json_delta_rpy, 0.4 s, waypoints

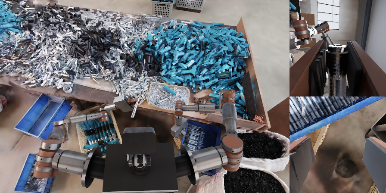R 267 -302 -89, -24 -15 -96, -69 72 6, 50. L 416 24 208, 1 -91 41, 9 40 91, 17. Camera -149 -18 1222, 51 -1 -86, -2 -100 0

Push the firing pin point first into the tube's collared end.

{"right": {"position": {"x": -19.1, "y": -129.1, "z": -38.6}, "rotation": {"roll": -2.5, "pitch": 2.5, "yaw": 3.8}}, "left": {"grip": 0.00}}
